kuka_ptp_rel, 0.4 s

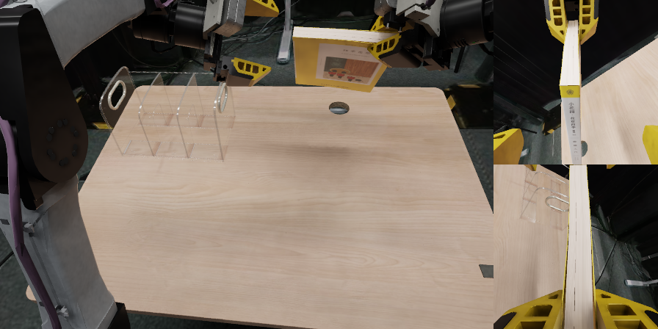R joints -1 91 86 -42 -50 -83, 398 -109 292, 44 76 -48, 79 -8 60, 16. L joints -3 109 100 -51 73 98, 408 47 290, 9 -96 -25, -79 9 -60, 83. Camera -70 -1 554, 65 14 -74, 12 -99 -8

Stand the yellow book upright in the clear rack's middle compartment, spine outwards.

R: PTP_REL {A1 0.00, A2 -0.08, A3 -0.04, A4 -0.06, A5 0.00, A6 0.00}
R: GRIP(0.1)
L: GRIP(82.9)
